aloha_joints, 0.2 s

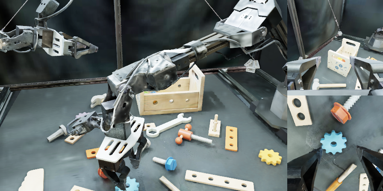R joints 15 45 -32 0 77 49, -142 50 32, 0 -3 -100, 83 -56 2, 61. L joints 26 -23 59 1 -23 -6, 167 113 234, 41 -89 -22, -90 -43 9, 61. Camera -589 108 469, 87 -18 -47, -20 -98 0
[0.445, -0.402, 1.022, 0.021, -0.405, -0.109, 1.00, 0.255, 0.794, -0.565, 0.004, 1.346, 0.854, 1.00]

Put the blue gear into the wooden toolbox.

[0.445, -0.402, 1.018, 0.023, -0.405, -0.107, 1.00, 0.262, 0.811, -0.591, 0.008, 1.346, 0.853, 1.00]
